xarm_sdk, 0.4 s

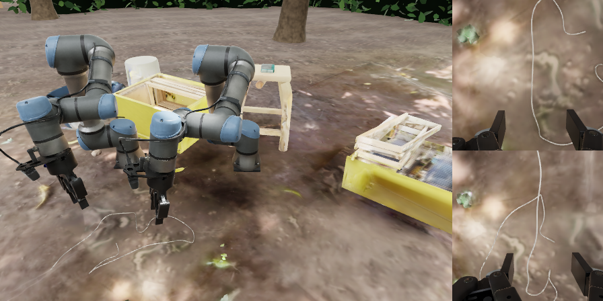R 593 -238 264, 16 19 -97, -63 -74 -25, 59. L 609 -8 233, 10 -19 -98, -91 -41 -1, 62. Camera 1219 207 854, -84 -1 -54, -1 100 0
right.set_servo_cartesian([593.4, -237.8, 263.9, -165.4, 0.2, -40.3])
right.set_gripper_position(577)
left.set_servo_cartesian([609.4, -8.0, 232.8, -179.4, -12.6, -65.8])
left.set_gripper_position(600)

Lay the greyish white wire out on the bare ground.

right.set_servo_cartesian([593.5, -237.8, 264.2, -165.1, 0.1, -40.4])
right.set_gripper_position(578)
left.set_servo_cartesian([618.5, -22.1, 224.8, -179.7, -12.2, -68.2])
left.set_gripper_position(596)
